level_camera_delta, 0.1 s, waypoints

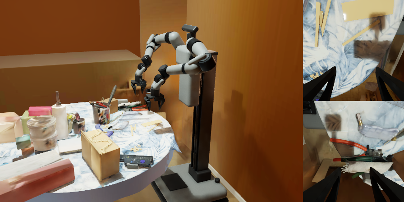R -96 675 2035, -1 100 0, -92 -1 -38, 52. L 18 670 1696, -3 100 2, 92 2 40, 69. Camera 825, 0 34 94, 100 0 0

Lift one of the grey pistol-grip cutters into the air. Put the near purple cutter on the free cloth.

R492504494500484501503 L480510490503483509502
